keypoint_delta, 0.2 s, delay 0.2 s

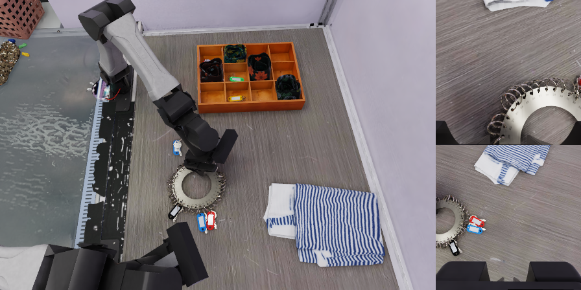R -92 644 40, 51 83 23, 41 1 -91, 12. L -43 815 341, 42 86 -28, -41 -9 -91, 49. Camera 832, 0 89 45, 100 0 0

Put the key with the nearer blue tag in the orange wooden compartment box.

R500500500498500504501501496 L496461502500501504497500495
